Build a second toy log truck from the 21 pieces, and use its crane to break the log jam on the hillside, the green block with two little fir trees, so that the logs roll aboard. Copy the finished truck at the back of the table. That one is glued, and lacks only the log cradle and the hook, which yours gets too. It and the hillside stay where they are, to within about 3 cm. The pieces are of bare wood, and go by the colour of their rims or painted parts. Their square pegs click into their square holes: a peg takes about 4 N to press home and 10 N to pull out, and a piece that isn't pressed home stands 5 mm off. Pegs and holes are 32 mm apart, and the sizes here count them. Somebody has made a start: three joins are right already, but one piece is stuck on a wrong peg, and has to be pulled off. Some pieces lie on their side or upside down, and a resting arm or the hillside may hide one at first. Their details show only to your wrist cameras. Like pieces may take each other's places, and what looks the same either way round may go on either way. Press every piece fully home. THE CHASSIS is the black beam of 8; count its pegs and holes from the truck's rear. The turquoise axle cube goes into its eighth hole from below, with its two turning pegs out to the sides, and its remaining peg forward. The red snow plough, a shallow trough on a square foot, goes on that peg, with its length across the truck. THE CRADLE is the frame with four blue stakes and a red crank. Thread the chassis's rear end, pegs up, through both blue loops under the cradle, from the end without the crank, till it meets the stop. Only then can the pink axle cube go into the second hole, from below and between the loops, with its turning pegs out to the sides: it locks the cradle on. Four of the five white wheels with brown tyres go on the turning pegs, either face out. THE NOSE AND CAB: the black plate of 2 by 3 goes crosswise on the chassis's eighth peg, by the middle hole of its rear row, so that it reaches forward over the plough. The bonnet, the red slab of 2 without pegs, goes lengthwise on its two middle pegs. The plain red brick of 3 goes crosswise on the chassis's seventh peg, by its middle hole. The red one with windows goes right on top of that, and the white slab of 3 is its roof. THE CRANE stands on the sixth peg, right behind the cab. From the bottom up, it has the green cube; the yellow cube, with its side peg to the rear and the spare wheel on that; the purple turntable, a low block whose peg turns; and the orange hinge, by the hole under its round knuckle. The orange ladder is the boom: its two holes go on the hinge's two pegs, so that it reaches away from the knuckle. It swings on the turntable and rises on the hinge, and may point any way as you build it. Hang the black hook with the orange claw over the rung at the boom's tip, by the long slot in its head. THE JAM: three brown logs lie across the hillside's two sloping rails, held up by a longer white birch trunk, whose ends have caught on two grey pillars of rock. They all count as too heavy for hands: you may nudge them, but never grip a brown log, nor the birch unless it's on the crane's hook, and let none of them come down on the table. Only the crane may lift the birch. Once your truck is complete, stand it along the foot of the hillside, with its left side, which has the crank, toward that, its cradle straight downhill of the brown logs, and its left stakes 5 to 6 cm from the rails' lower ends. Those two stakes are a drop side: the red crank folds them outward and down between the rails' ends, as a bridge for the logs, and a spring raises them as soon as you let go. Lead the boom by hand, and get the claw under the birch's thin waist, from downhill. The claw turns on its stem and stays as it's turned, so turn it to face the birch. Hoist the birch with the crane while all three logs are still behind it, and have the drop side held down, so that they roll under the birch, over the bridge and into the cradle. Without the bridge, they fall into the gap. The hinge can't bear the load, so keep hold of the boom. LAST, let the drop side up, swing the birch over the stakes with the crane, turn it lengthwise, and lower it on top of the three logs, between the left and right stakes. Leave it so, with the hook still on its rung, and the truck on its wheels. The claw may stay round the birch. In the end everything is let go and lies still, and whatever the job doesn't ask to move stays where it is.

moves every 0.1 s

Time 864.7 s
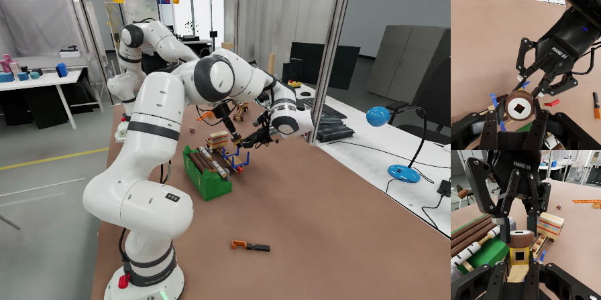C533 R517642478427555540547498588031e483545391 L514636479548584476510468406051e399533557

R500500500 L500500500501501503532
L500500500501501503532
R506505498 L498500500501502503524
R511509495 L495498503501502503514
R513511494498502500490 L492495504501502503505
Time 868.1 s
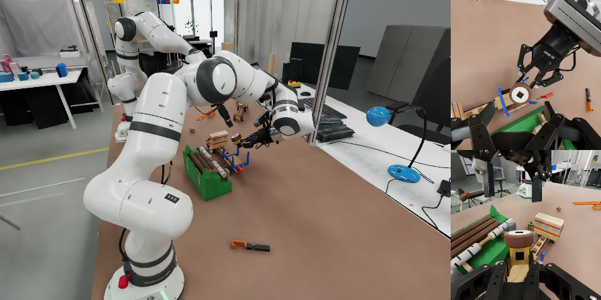C533 R517642478425553540547498589031e484546391 L508623482547585476510468406084e391526563

L497500503
L499501501
hold
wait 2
R504498509501501502490 L497498503498498502490
R508496519502502504490 L494495505496495504490
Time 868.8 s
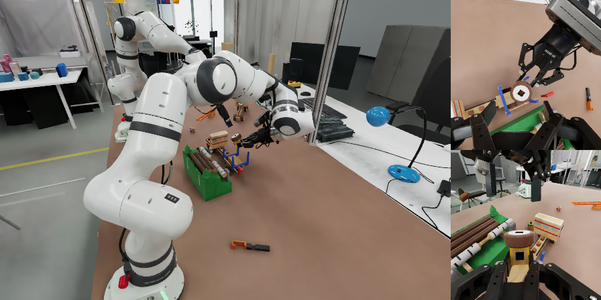C533 R517642478425553540547498588031e484546391 L507623482546586476510468406081e390525563

R512490531504504510490 L489489509493489507493
R515485539506505516490 L485484512491485509500
R513490530505503514490 L487486510492487507500
R512490526505504516490 L487487509491485508500
R510487524506504518490 L488490509490483510500
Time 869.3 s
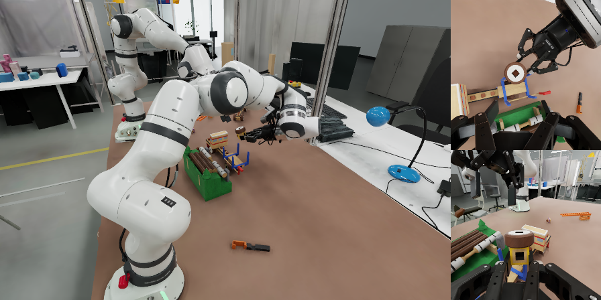C533 R522637489421537548552501585031e492555393 L503618486541587474528461412074e386523566

R506481522507505521490 L489491508488480511500
R504479518508506522490 L490490508488478512500
R501479510508506523490 L491490508488478512500
R499478504509506523490 L491490507487478513500
R494478496509506523490 L492491507487477513500
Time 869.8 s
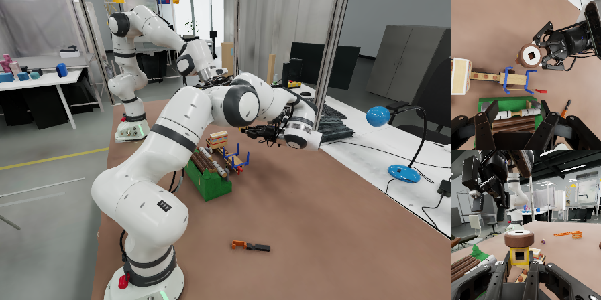C533 R523629493418510556557507582031e499561392 L499615488534589469555455429074e382521568

R491477489509507524490 L493491507487477513500
R485477478508508524490 L494492507488477513500
R481476470508509525490 L495492506488478513500
R479478466506508520490 L496492506488478513500
R478479465506507516490 L496492506488478513500
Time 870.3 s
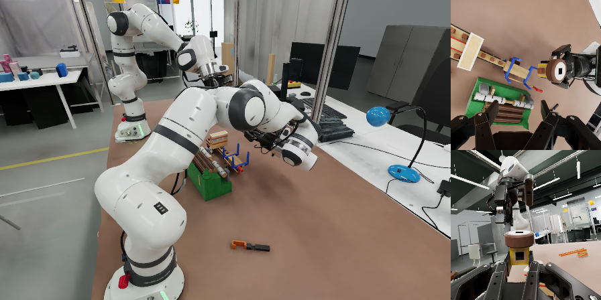C533 R519624486423482560558516580031e502561389 L497612490527589463578457454074e380520570

R480481471504506510490 L497493506488477513500
R482483476503506507490 L497493507488477514500
R486486485502505504490 L498493507488477514500
R489488490502505502490 L498493507488478514500
R492490494501504501490 L499494507488478514500
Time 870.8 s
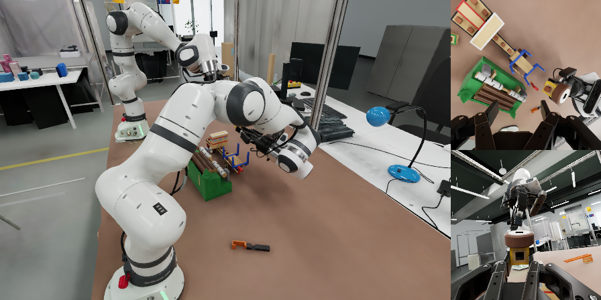C533 R516621480426475562559519579031e501556386 L495610491522587455593467483074e378519572

R494492496501504501490 L499494507488478514500
R494493497501504500490 L500495508488478514500
R495495497501503500490 L501495508488478515500
R495495498501503500490 L501495508488478515500
R495495498501503500490 L501495508488478515500
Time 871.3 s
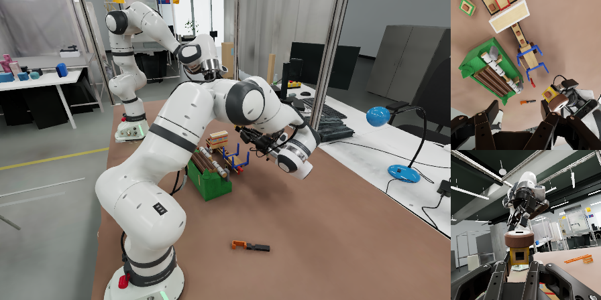C533 R516620479426474562559519578031e501555386 L494608492519583448598482508074e377519573

R495495498501503500490 L502496507488478515500
R495495498501503500490 L502496507488479515500
R495495498501503500490 L502496507488479516500
R496495498501503500490 L502497508488479516500
R496496498501503500490 L503497508488479516500
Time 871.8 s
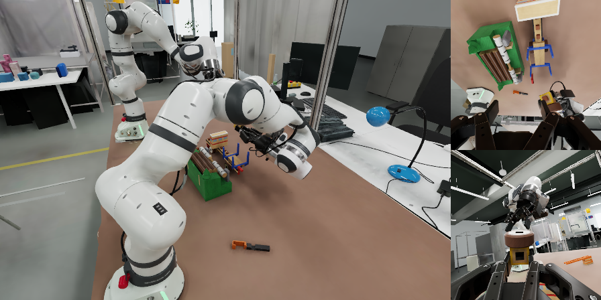C533 R515619479426474562560518578031e501555386 L493606492518576438593507535074e376519574

R497498498 L503497508488479516500
R497499499 L503498507488480516500
R498500500 L504498507488480516500
L504499507488480516500
L505499507487480517500
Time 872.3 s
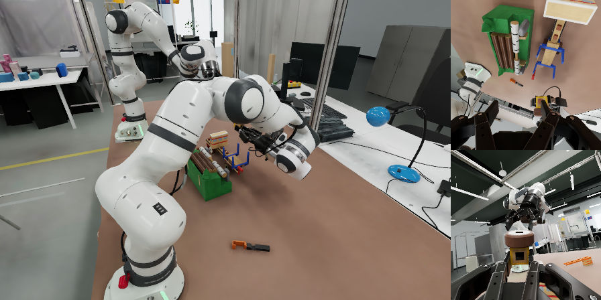C533 R515619479427473563560518578031e501554385 L493605492519570431581529551074e376518575

L505499507487480517500
L505499507487480517500
L505500507487481517500
L505500506487481517500
L506501506486481517500
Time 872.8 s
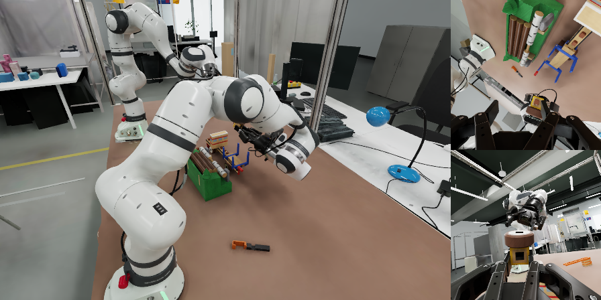C533 R515619478428473563561518577031e500553385 L494604492523560423557555560074e375518575

L507501506486481517500
L507502506486481517500
L508503506486482517500
L508503506486482517500
L509504506486482517500
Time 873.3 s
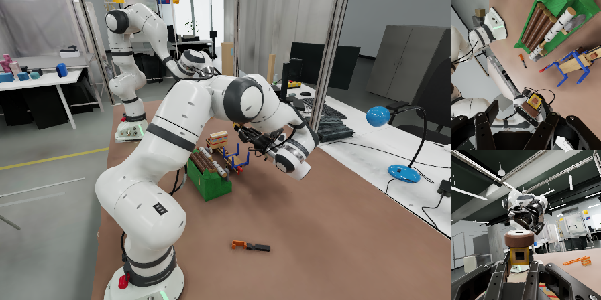C533 R514619479428474564561518577031e500553385 L496604492530549418532576557074e375518575

L510505506485482517500
L511506506485482517500
L512508505485483517500
L513509504485483517500
L514511503485483517500
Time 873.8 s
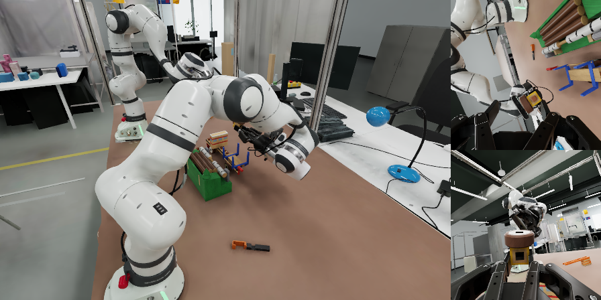C533 R514619479428474564561518577031e500553385 L498603492539538416506590543074e376518575

L514512502484483518500
L514514500484484518500
L514515498483485517500
L515516495484486516500
L516518495486488515500
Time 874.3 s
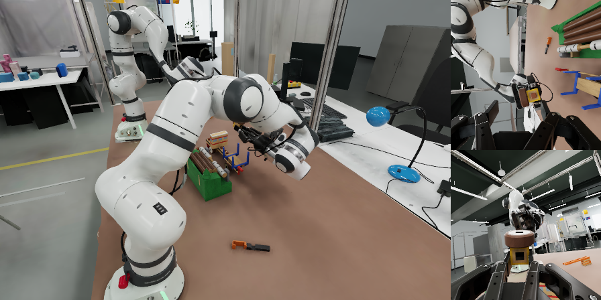C533 R514619479428474564561518577031e500553385 L501605492549527417483596521074e378519574

L515518494489490513500
L513516495492493510500
L514514495493494509500
L515513494494494508500
L515513494494495508500
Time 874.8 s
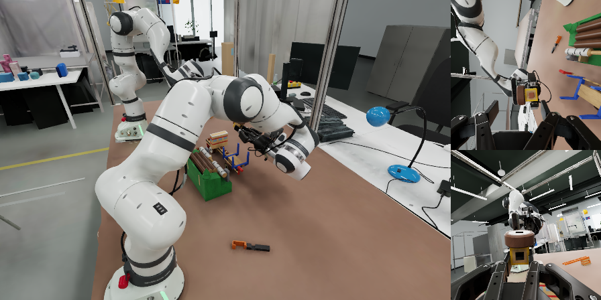C533 R514619479428474564561518577031e500553385 L504607491554523419473596509074e381520573

L514513494495495507500
L514514494495496507500
L512512495497497506500
L510511495498498505500
L509510496499499504500
